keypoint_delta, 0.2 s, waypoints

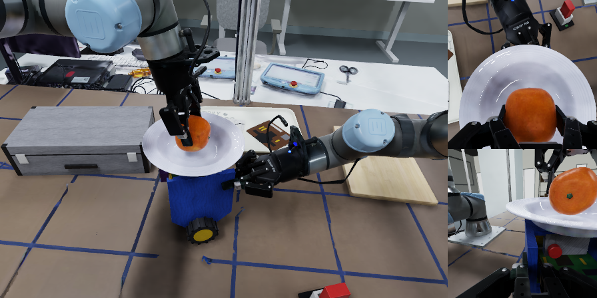R 25 472 436, -95 19 -25, -25 1 97, 13. L -50 379 490, 25 97 -6, -24 0 -97, 66. Camera 642, 3 65 76, 100 -4 0

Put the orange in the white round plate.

R500500500497500513503500487 L500505500510500540491500462
